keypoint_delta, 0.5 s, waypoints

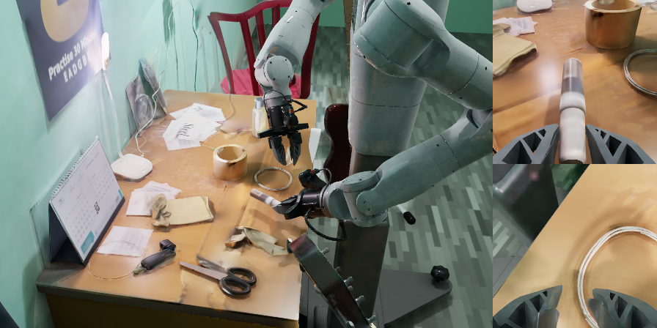R 117 793 1232, 19 88 -43, -93 1 -38, 26. L 82 788 1021, -65 51 57, 68 6 73, 19. Camera 831, 0 55 84, 100 0 0

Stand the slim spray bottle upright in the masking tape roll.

R482423607484498479470496494 L385417558513533478525510523
